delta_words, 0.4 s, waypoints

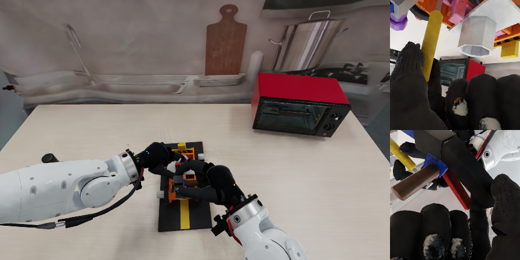R -48 426 242, -100 -2 -5, 5 2 -100, 16, tips 0 -141 190, 5 -167 184, -4 -127 90, 6 -125 86, 10 -127 69. L -46 544 334, 66 70 -28, 45 -7 89, 10, tips -15 149 186, -15 161 176, -11 134 94, -1 132 79, 10 126 67. Camera 699, -1 73 68, 100 2 0

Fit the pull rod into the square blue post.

R right 0 tipaway 0 close 16t500500500i500500500m500500500l500500500 L left 3 down 1 near 1 tipaway 3 cw 16 tipleft 2 close 10t500500500i500500500m500500500
